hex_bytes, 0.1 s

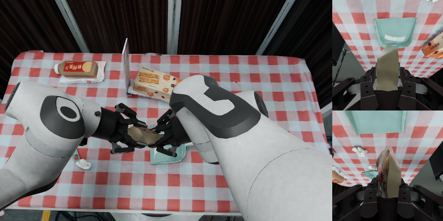R -32 704 216, -71 71 1, -1 0 -100, 28. L -66 675 216, 70 71 -1, 1 0 100, 46. Camera 872, 1 92 40, 100 -1 0

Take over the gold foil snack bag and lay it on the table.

800800800800800800AC98008008008027FA807887
